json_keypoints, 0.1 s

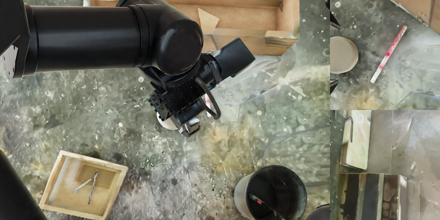R 565 -226 113, 95 16 -28, 16 -99 -2, 107. L 316 116 37, 1 0 -100, -83 -56 -1, 74. Camera 154 192 842, 20 -7 -98, -1 -100 7
{"right": {"points": [451.0, -244.5, 146.0, 554.9, -163.3, 114.0, 574.6, -288.3, 111.3]}, "left": {"points": [315.3, 115.9, 157.3, 277.4, 89.2, 37.1, 355.0, 141.9, 37.5]}}

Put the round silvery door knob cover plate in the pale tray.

{"left": {"points": [315.0, 114.2, 153.9, 276.1, 86.9, 33.8, 354.9, 140.7, 33.9]}}
